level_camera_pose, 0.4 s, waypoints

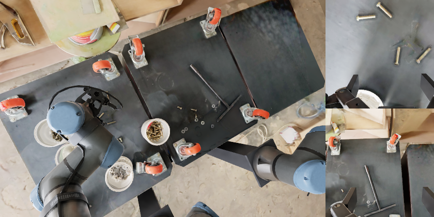R 533 268 168, -24 86 44, 90 3 44, 88. L -128 739 23, 0 100 5, 83 3 -55, 88. Camera 829, 22 97 7, 98 -22 0
R633567292476586544590503544088 L468685256500600505583503445088

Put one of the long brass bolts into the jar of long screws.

L475700255500600500575500434088
